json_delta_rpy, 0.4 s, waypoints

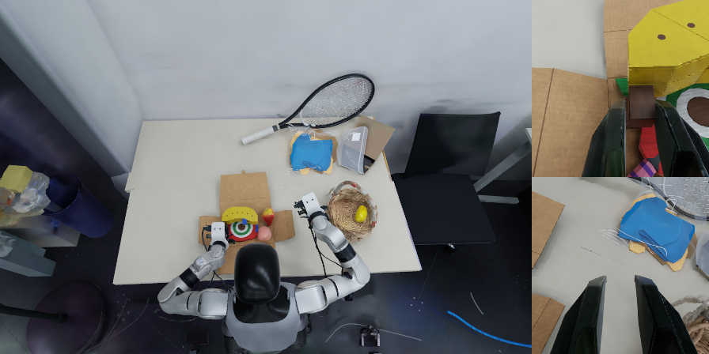R 361 -182 177, 89 15 -42, 27 -93 24, 18. L 313 142 62, 87 -7 -50, -7 -100 1, 16. Camera -118 -13 1174, 50 -2 -86, -5 -100 -1

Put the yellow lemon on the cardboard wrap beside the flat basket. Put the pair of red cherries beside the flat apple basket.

{"right": {"position": {"x": -1.4, "y": -63.8, "z": 4.4}, "rotation": {"roll": -3.9, "pitch": -0.9, "yaw": -12.6}, "grip": 0.40}, "left": {"position": {"x": -15.5, "y": 10.7, "z": -26.8}, "rotation": {"roll": 0.6, "pitch": 1.3, "yaw": 6.0}, "grip": 0.00}}
